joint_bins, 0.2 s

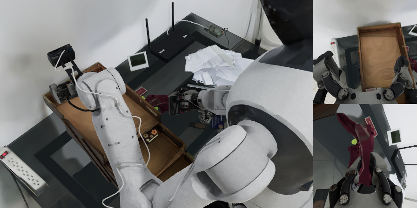R joints -79 -60 42 -104 -111 8 42, 433 -96 82, 84 19 -51, 52 -52 67, 16. L joints 54 -68 -82 -112 64 8 -80, 558 243 358, 79 -12 -60, -16 -99 -1, 120. Camera -110 595 1137, 42 -47 -78, -74 -67 0

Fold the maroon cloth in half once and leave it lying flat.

128 129 129 127 129 127 128 26 128 128 128 128 128 128 128 255
